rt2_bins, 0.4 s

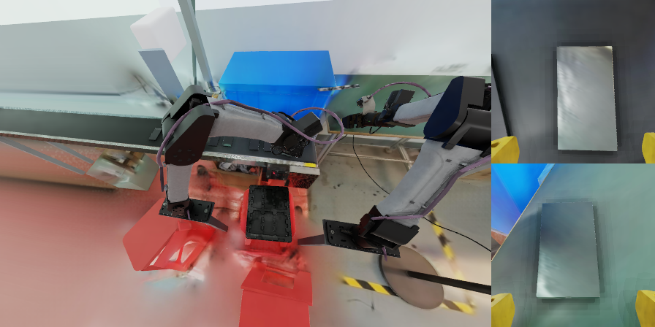R 543 -378 19, 70 33 -63, 42 -91 -1, 71. L 307 -65 57, 55 -12 -83, -23 -97 -1, 72. Camera -81 11 546, 49 16 -86, 17 -98 -8

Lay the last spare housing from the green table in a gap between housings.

0 147 138 121 128 128 128 61 144 122 118 129 128 127 59
